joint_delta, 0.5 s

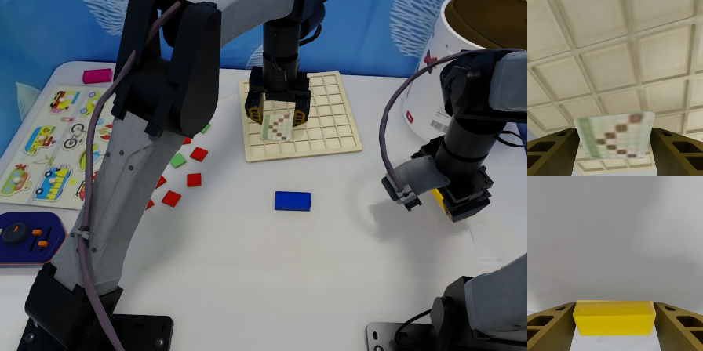R joints -6 88 44 -44 7 -116, 237 -272 15, 3 -12 -99, 94 35 -1, 58. L joints -30 147 132 -84 3 -24, 392 -6 19, -15 3 -99, -10 -99 -1, 56. Camera -81 -12 539, 55 4 -83, 4 -100 -3

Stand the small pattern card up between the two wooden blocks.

R500490510482500498497 L500498511489499499497
